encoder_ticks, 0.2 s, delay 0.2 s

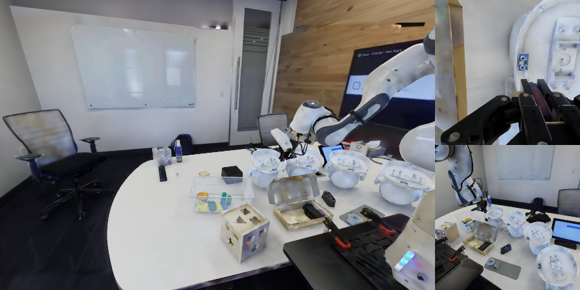R joints -63 37 60 -131 -87 153 154, 586 22 260, 40 -2 -91, 91 2 40, 14. Camera -150 634 655, 89 -29 -35, -29 -96 3
1331,2471,2733,559,1053,3790,3795,14

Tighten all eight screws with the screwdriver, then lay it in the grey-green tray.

1325,2456,2743,545,1059,3796,3694,0
